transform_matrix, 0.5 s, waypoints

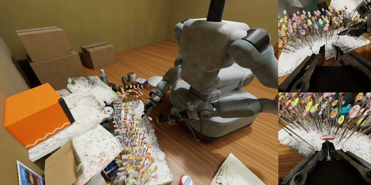R 374 -60 148, 73 26 -63, 33 -94 0, 3. L 288 72 204, 78 -41 -47, -47 -88 0, 22. Camera 642 532 890, -30 -73 -61, -92 38 0
right matrix: 0.599 0.332 0.728 0.374 0.210 -0.943 0.257 -0.060 0.773 -0.001 -0.635 0.148; gripper: 0.003
left matrix: 0.419 -0.470 0.776 0.288 -0.223 -0.882 -0.414 0.072 0.880 0.001 -0.475 0.204; gripper: 0.022

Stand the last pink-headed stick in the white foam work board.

right matrix: 0.602 0.336 0.725 0.372 0.214 -0.942 0.259 -0.059 0.770 -0.001 -0.639 0.137; gripper: 0.022
